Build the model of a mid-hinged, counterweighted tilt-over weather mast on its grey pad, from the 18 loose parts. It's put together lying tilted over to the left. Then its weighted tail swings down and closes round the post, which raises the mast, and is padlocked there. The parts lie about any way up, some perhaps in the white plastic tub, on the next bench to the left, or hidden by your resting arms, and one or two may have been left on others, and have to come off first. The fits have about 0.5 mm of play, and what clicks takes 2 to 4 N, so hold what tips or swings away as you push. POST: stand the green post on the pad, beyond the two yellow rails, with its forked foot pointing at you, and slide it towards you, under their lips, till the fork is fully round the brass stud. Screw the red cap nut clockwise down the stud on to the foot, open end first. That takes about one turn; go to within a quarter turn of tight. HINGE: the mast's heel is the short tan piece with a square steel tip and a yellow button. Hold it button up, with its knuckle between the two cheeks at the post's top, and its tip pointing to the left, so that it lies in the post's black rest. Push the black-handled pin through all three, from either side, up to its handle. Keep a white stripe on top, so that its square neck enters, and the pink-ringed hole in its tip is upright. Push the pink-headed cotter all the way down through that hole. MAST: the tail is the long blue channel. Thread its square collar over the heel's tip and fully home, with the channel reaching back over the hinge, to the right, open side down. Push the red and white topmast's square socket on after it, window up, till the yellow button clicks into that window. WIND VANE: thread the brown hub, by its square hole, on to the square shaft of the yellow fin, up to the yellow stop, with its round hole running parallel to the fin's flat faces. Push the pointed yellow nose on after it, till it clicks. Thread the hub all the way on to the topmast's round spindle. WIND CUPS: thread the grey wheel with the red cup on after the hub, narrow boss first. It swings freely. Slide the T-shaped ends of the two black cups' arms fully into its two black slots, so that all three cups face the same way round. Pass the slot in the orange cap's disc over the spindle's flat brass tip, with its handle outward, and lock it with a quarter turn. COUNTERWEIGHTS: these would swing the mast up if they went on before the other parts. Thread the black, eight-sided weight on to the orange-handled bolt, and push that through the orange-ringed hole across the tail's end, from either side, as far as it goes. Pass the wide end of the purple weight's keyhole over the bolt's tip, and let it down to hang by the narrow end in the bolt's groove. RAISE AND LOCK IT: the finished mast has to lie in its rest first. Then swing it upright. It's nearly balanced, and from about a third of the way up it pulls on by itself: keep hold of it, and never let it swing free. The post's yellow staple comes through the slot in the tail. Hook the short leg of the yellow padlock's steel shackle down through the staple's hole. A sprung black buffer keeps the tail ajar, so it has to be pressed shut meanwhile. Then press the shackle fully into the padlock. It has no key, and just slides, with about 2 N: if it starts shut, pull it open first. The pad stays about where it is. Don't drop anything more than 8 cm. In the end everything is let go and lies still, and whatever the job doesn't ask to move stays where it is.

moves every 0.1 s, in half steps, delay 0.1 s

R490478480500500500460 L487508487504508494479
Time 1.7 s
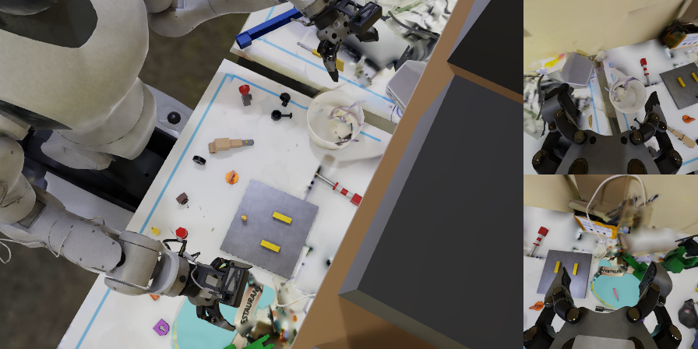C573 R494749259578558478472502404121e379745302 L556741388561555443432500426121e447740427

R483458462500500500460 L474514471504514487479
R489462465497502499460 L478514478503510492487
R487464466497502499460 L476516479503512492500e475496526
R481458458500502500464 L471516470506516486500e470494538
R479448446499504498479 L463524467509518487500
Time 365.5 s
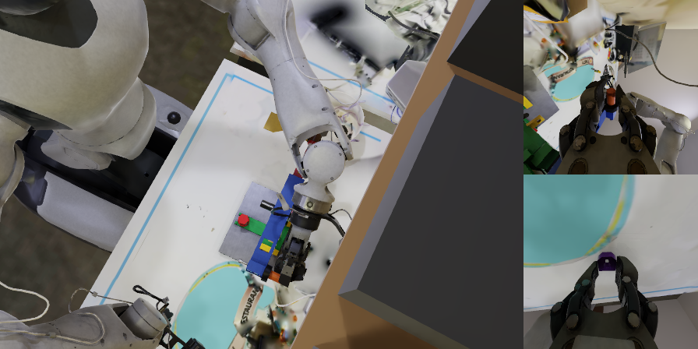C573 R441800245500600500434500425030e404666239 L512740267472542414483409461015e500702393

hold
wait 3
R501472502499500498490
R501444502498500496490
R507444505495498482490
R513456507491496469490
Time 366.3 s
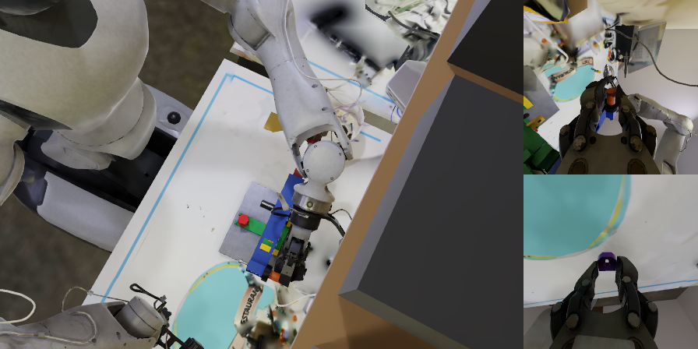C573 R441793245503600499434501424030e399663239 L512740267472542414483410461015e500702394

R507470514492496466490
R505478515494496465490
R508480516494496465490
R508480516492496466490
R512478519491496464490
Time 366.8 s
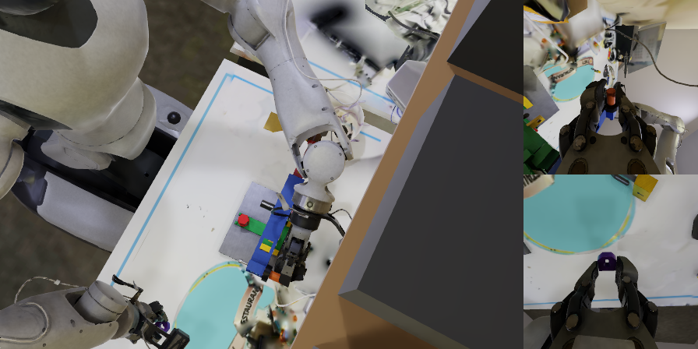C573 R444786247533594491441513420030e381662239 L512740267472542414483410461015e500702394

R513478521490496467490
R514474524488494468490
R518472527488494468490
R519470529486494469490
R523468531485494470490
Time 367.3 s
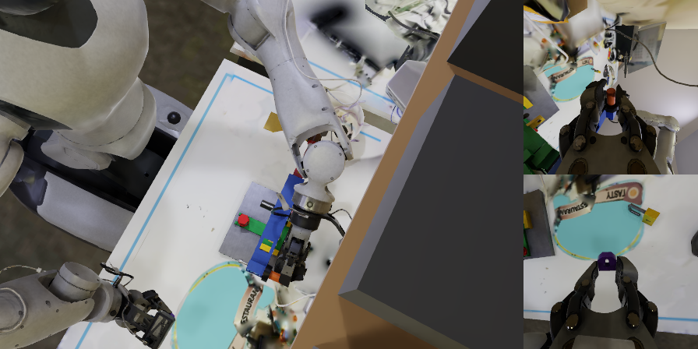C573 R449779251561577483451520415030e372665240 L512740267472542414483410461015e500702394

R522468534484494472490
R525466537484496472490
R531460538483496471490
R533458539483498471490
R535454538483500471490
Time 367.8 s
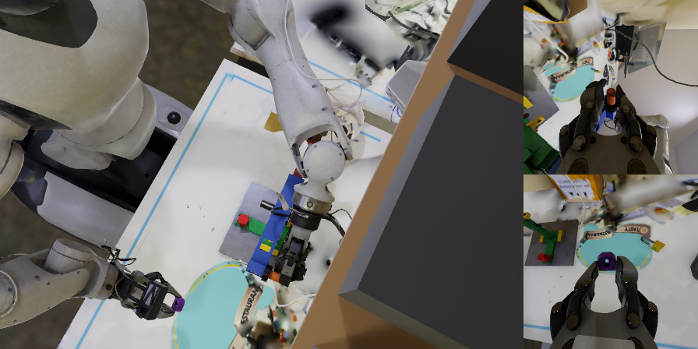C573 R457769259581554476463514408030e363678243 L512740267472542414483410461015e500702394

R539450536484504468490e424606567
R550440542482504469490
R559436546482506469490
R566428552484506468490
R568428555486508471490
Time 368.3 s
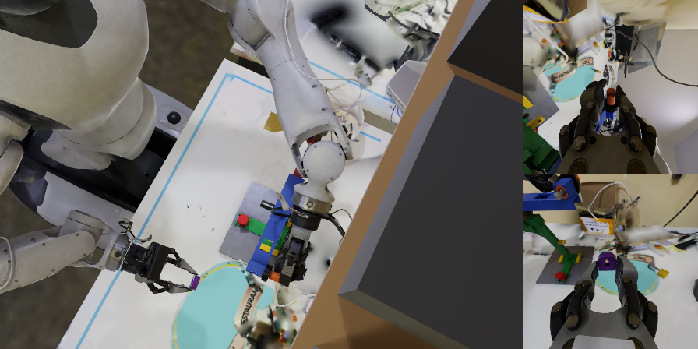C573 R468755270591526467465505407030e349703258 L512740267472542414483410461015e500702394

R570426554486508473490
R571426556488508472490e541604571
R554452531493506481490e524576564
R530482507501506493490
R521490496
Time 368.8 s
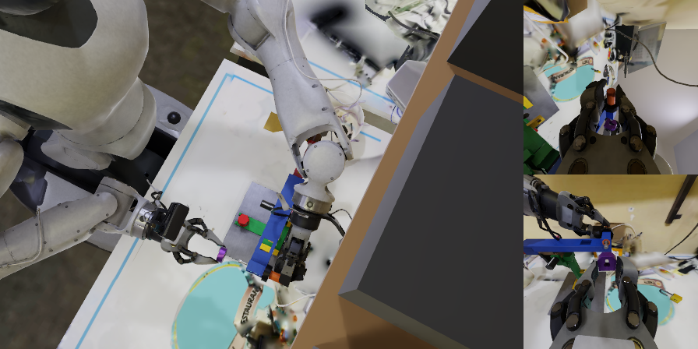C573 R483741281592505461460501408030e355724271 L512740267472542414483410461015e500702394

R517488498e500522531
R515490499498500496490e494524541
R511496495
R512496496
R513494498498502496490e500518531
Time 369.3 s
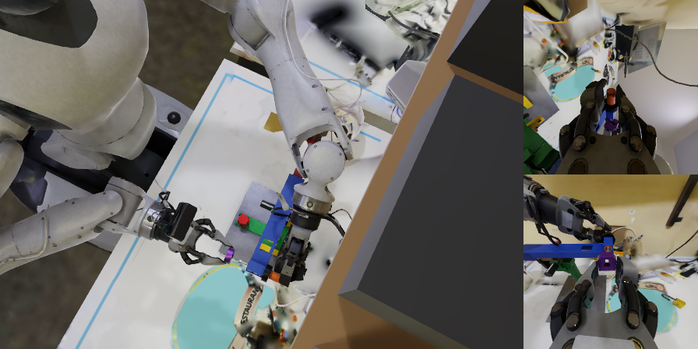C573 R486740280592504460460501408030e355728277 L512740267472542414483410461015e500702394

R509492500e497516530
hold
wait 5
R501502497
R504504494501502497490
R505504493e496512531
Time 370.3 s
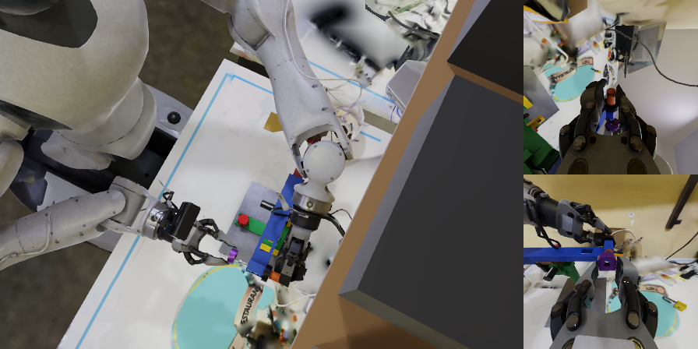C573 R488739280591502459459501409030e356731281 L512740267472542414483410461015e500702394

R506504495501502497490e496514536
R502506495
hold
hold
hold
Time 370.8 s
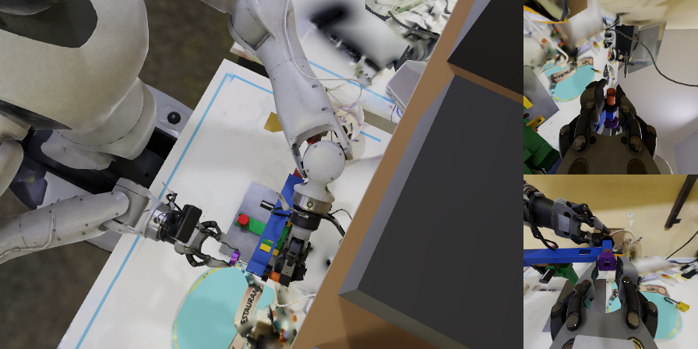C573 R489740279591501458458502409030e355733285 L512740267472542414483410461015e500702394

hold
R505500497
R509500495
R509498495
R509498495e503508519
R511500495e503510523
R507502496
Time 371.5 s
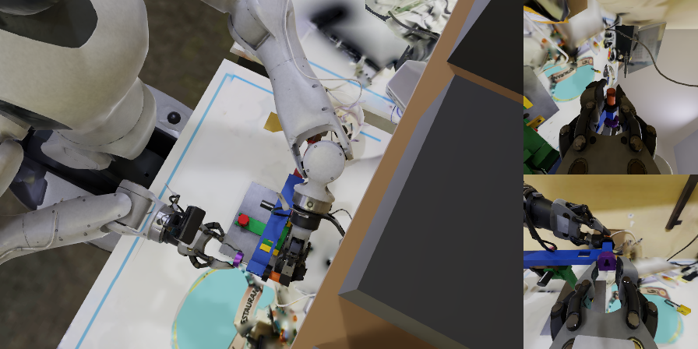C573 R491740278591500458458502409030e356734286 L512740267472542414483410461015e500702393

hold
hold
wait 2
R505500497
R511500495
R509500495
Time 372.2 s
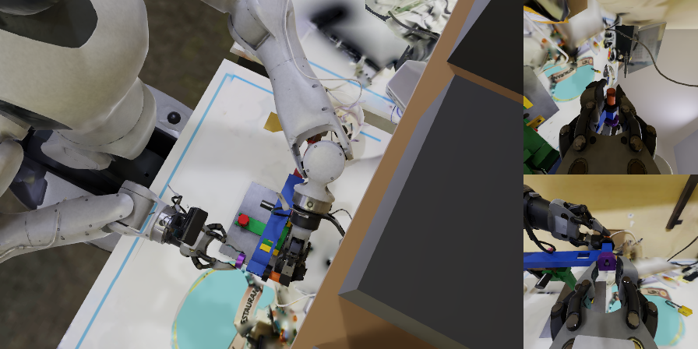C573 R492740277591500458458502409030e357735288 L512740267472542414483410461015e500702393

R509500495
R511500495
R509500495e505506513
R504500498e500504513
hold
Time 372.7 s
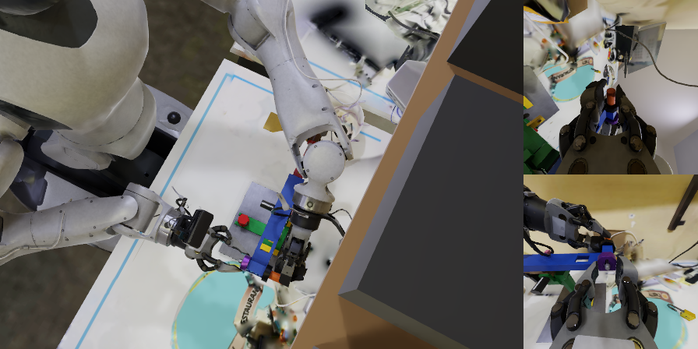C573 R494740277591501458458502409030e359736289 L512740267472542414483410461015e500702393

hold
hold
R499504498
R500510500
R500514500
R500516500
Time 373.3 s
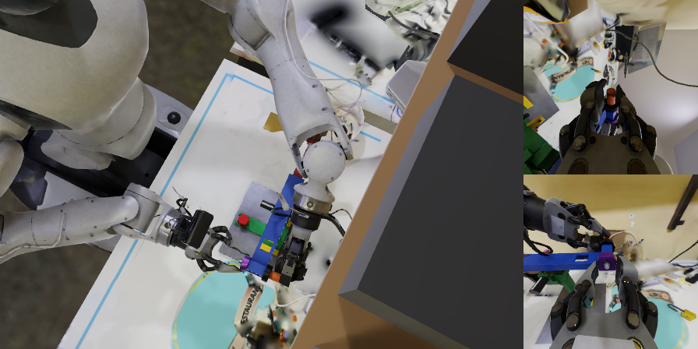C573 R494741276591500458458502409030e359736290 L513740267472542414483410461015e500702393

R498512501
R498510501
R498510501
R500506500
R500504500
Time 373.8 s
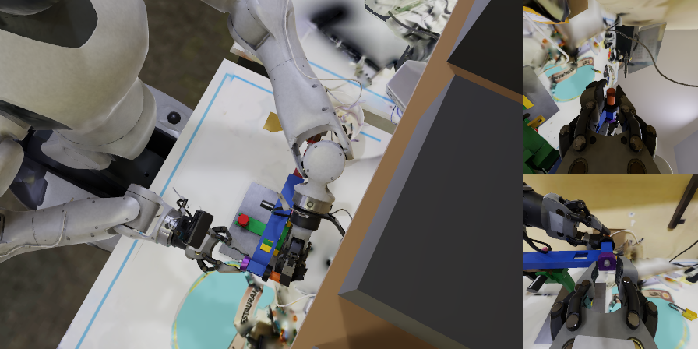C573 R494742276591500458458502409030e359736290 L513740267472543414483410461015e500702393

hold
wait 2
R500500500500500500514 L500500500500500500514
R500500500500500500513 L500500500500500500514
R500500500500500500511 L500500500499500498511
hold
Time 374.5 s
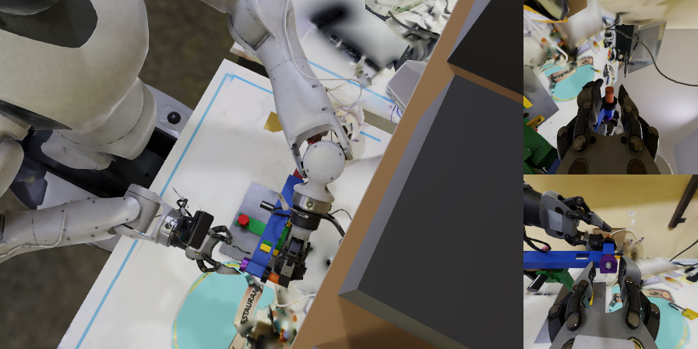C573 R494742276591500458458502409040e359736290 L512740267471542414483409461026e500702393

L504502500
L504504500
L503502501
hold
hold
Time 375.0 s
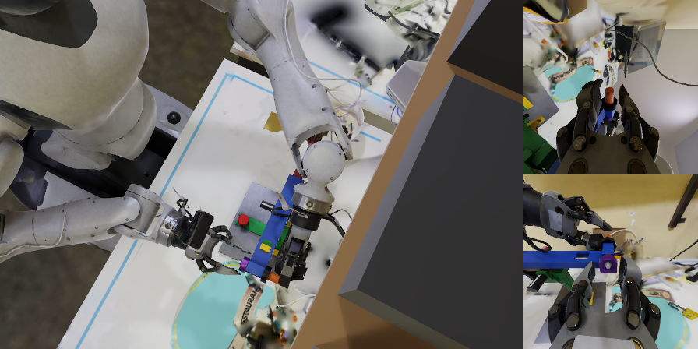C573 R494742276591500458458502409041e359736290 L512740267472542414483409461027e501702394

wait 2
L512490523
L521478546
L525472554500506496500
L519468551499512489500
L513472534498518479500
L505482518497524472500
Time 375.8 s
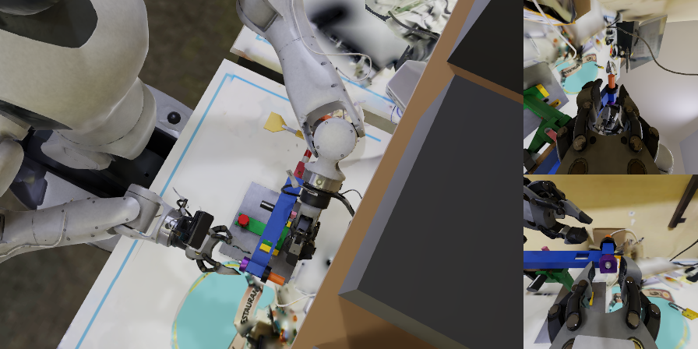C573 R494742276591500458458502409041e359736290 L516735278469544416475411463027e505700402

L499488512497526472500
L502490513499524471500
L500492513499524471500
L496492515500524473500e503484492
L495496516502524472500
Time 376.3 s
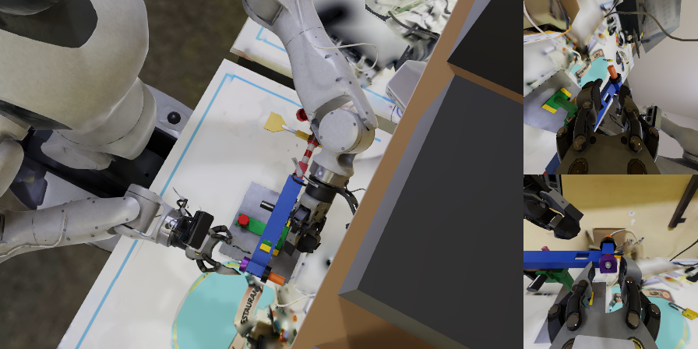C573 R494742276591500458458502409041e359736290 L516733282463552423445421474027e507693402

L491492513500526473500
L490494516499526471500
L489498519501524470500
L488500522502524472500
L488498520502526472500
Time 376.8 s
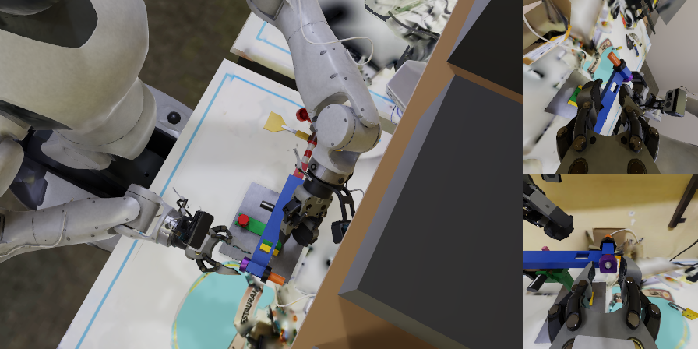C573 R494742276591500458458502409041e359736290 L514733287461562432422439489027e509689402

L488500522502526472500
L488500522501524470500
L488500522501524470500
L486500521502526472500
R474500511 L487500522502526472500
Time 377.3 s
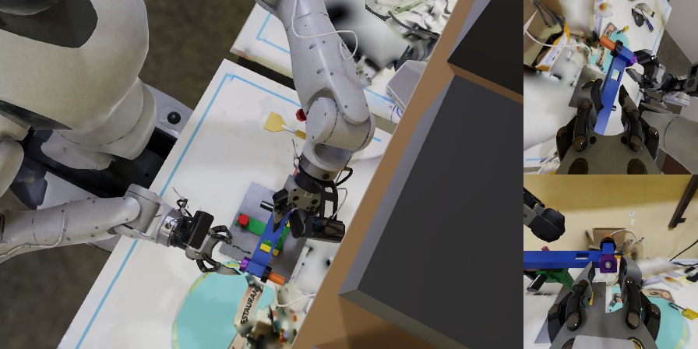C573 R494742276591500458458502409041e358735290 L511733293464573442408461508027e510684404

R447500524 L487500522503524470500e504494512
R449496519496486506511 L485502523503524470500e504496512
R463492507493472513511 L481498521500526473500
R479482490488466515507 L485502523502526472500
R489482488486466516500e471434425 L487502522502524472500
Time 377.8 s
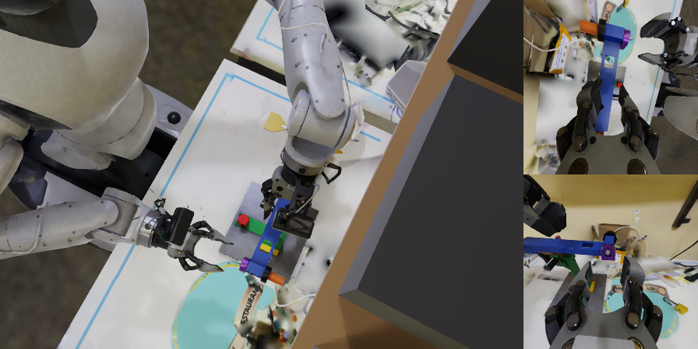C573 R485742279595505470470499405051e349727283 L507735299473583451405486529027e511681407

R493478486486466516500e482434429 L485502523502524472500
R493482486486468516500 L485502523501526470500
R497482490485468519500 L482502522501526470500
R499484494484470522500 L482502522503524471500
R503482496482470522500 L483504524503526471500
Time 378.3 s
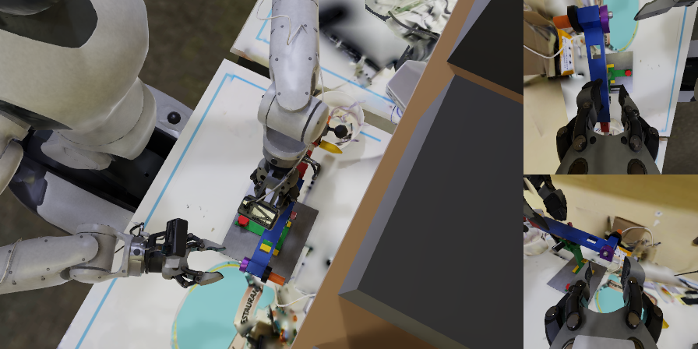C573 R484738277598519497500486401052e346710265 L504736305485589457414510550027e512678410

R504484498483472524500 L483504524502526472500e501500511
R504484500483474524500 L480506523502524472500e501504511
R505484502483474524500 L478508522502524472500
R508484503481476525500 L476510523503526471500
R509482500481476525500 L477510525503526471500
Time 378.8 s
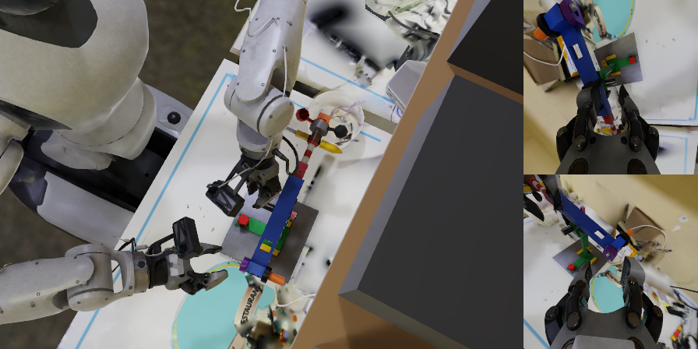C573 R484736277589543516528478407052e351696252 L499738311500592461433529568027e513677412

R510484502482476527500 L474512524503524471500
R511486499480478526500e550496475 L472514525503524471500
R512482496478478527500 L466520526505524470500
R524468503484482522500 L462524526505524470500
R530468510485482519500 L454530521506520477500
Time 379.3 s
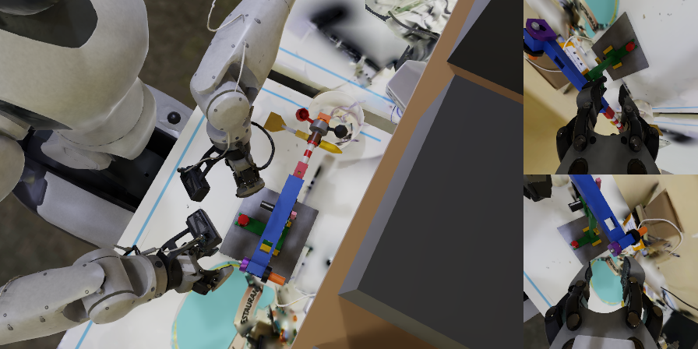C573 R484736277568570523553476419052e365694245 L493742317517591462459542581027e513677412

R530474514483482520500 L451536518506516481500
R529480517482482522500 L468524512504510489500
R528482520483482524500 L485510505
R531484520481484525500e611490493 Le502474490
R531486520480484523500e603442482 Le502468490
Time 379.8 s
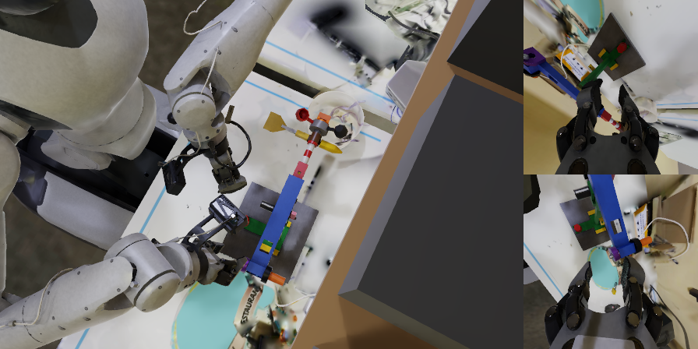C573 R488734280544588519570479432052e389705245 L486747320524590463471543586027e512678408

R529488517477484525500 L503496501
R528492511475486526500
R532494511477486516500
R523494502487492505500
R508496503 Le501476493
